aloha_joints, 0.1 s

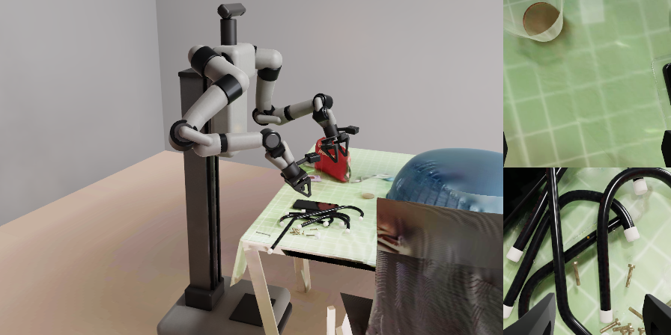R joints 26 59 -7 -148 28 57 -5, 370 -142 134, 42 35 -83, 64 -77 0, 49. L joints 15 25 -1 -138 39 89 19, 434 179 168, 40 -10 -91, -24 -97 0, 89. Torso joints 702. Base. Camera 743 -1721 813, -32 88 -34, 94 34 0
[0.261, 0.430, -0.019, -2.410, 0.676, 1.559, 0.333, 0.99, 0.448, 1.035, -0.125, -2.583, 0.495, 0.989, -0.091, 0.54, 0.702, 0.000, 0.000, 0.000]

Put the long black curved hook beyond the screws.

[0.261, 0.430, -0.019, -2.410, 0.676, 1.559, 0.333, 0.99, 0.551, 1.187, -0.046, -2.596, 0.473, 0.818, -0.166, 0.35, 0.702, 0.000, 0.000, 0.000]
